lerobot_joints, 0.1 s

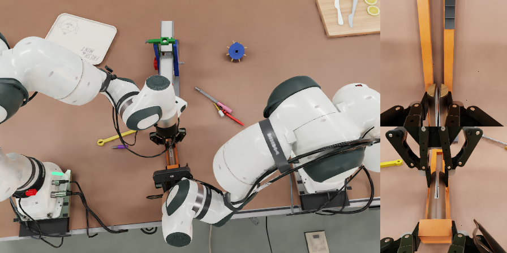R joints 100 37 6 -113 -58 120 145, -3 33 29, 70 4 -71, 6 -100 0, 45. L joints -53 23 -21 -134 -13 151 -64, 91 37 34, -26 -2 -97, 5 -100 1, 30. Camera -210 -24 1088, 33 -2 -94, -9 -100 -1
{"right_j1.pos": 99.8, "right_j2.pos": 36.5, "right_j3.pos": 6.2, "right_j4.pos": -112.9, "right_j5.pos": -57.8, "right_j6.pos": 119.7, "right_j7.pos": 145.4, "right_grip.pos": 50, "left_j1.pos": -52.6, "left_j2.pos": 23.3, "left_j3.pos": -21.1, "left_j4.pos": -133.7, "left_j5.pos": -12.8, "left_j6.pos": 151.1, "left_j7.pos": -63.9, "left_grip.pos": 33}

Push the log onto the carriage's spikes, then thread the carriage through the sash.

{"right_j1.pos": 99.7, "right_j2.pos": 36.6, "right_j3.pos": 6.1, "right_j4.pos": -112.9, "right_j5.pos": -57.7, "right_j6.pos": 119.7, "right_j7.pos": 145.5, "right_grip.pos": 5, "left_j1.pos": -52.9, "left_j2.pos": 23.3, "left_j3.pos": -21.1, "left_j4.pos": -133.7, "left_j5.pos": -12.7, "left_j6.pos": 151.2, "left_j7.pos": -64.3, "left_grip.pos": 48}
